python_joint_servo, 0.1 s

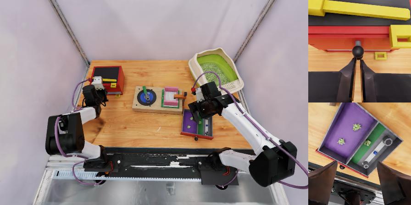R joints 19 70 55 -53 -1 -6, 226 -225 123, 33 14 -93, 43 -90 1, 73. L joints 9 86 33 28 6 3, 398 349 87, 90 3 -43, 4 -100 0, 7. Camera -115 11 854, 50 2 -86, 2 -100 -2
right.servo_j([0.330, 1.216, 0.954, -0.930, -0.023, -0.105])
right.gripper.move(0.073)
left.servo_j([0.149, 1.497, 0.568, 0.487, 0.103, 0.053])
left.gripper.move(0.007)

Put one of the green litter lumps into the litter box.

right.servo_j([0.313, 1.262, 0.945, -0.884, -0.084, -0.263])
right.gripper.move(0.059)
left.servo_j([0.164, 1.437, 0.512, 0.407, 0.112, 0.066])
